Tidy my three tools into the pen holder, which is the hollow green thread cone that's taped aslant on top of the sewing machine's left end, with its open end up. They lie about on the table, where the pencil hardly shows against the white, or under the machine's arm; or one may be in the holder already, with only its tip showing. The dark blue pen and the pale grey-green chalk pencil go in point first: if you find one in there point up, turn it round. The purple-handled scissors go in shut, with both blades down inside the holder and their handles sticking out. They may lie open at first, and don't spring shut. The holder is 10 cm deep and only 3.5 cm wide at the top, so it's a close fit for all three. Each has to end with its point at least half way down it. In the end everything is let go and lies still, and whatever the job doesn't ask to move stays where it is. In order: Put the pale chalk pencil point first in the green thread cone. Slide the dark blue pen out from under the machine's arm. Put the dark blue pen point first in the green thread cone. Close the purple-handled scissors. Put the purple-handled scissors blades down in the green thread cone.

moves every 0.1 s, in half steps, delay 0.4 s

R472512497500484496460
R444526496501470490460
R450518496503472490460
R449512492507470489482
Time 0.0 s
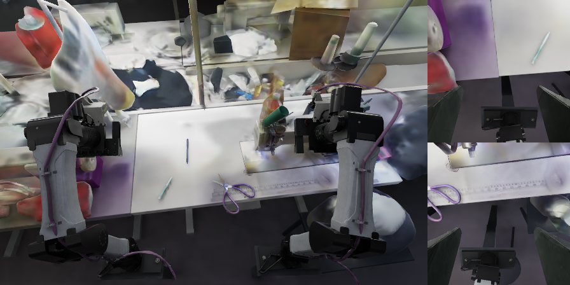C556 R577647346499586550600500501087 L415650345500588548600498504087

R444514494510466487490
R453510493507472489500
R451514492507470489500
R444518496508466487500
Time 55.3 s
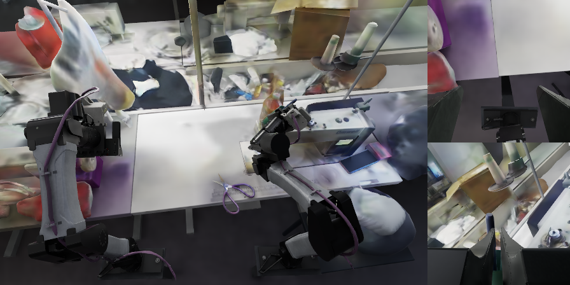C556 R567629376570472566570545445006 L415650345500588548600498504087

hold
hold
hold
R500500500500500500514
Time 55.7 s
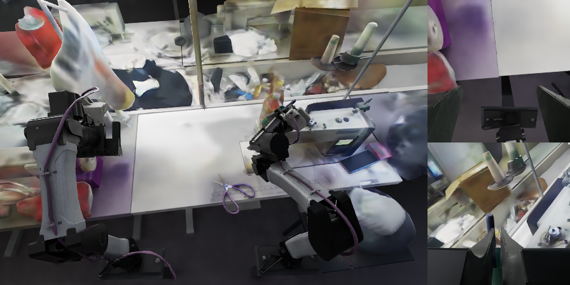C556 R566630376570473566570544444006 L415650345500588548600498504087

R500498500500500500513
R500498500500500500510
hold
hold
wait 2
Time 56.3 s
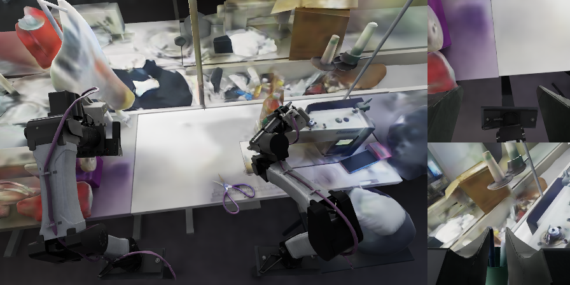C556 R566630376570473566570544444018 L415650345500588548600498504087

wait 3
R495486477496496500540
R489472452490492497540
R484484444484484496540
R488502448480480498531
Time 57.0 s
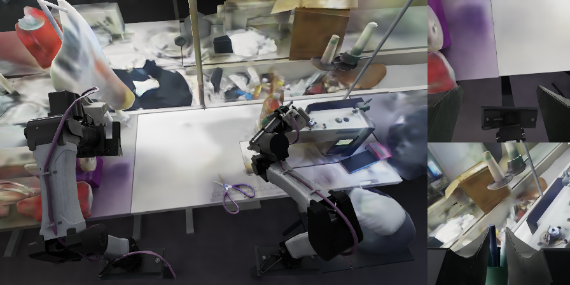C556 R566630376570473566570544444018 L415650345500588548600498504087

R482532462478476499522
R475540473479472504507
R469538476479468506500
R467534476481466508500
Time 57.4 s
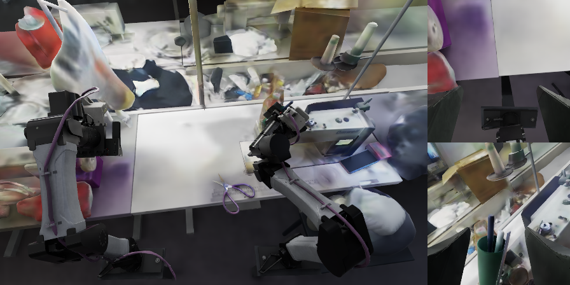C556 R564630370564480574576528442080 L415650345500588548600498504087

R464532478483466510500
R462534480481466510500
R460536479479468510500
R460532481477468509500
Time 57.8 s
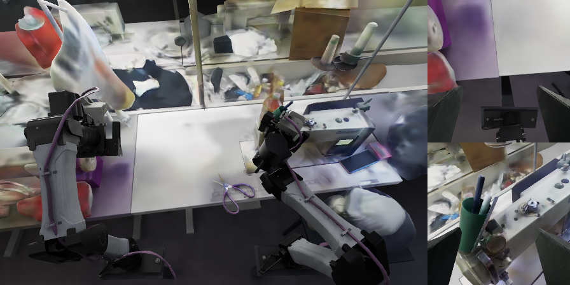C556 R561641365553496585585509448087 L415650345500588548600498504087

R460526481479468512500
R458518481479468512500
R456510481481468512500
R456510481479470512500
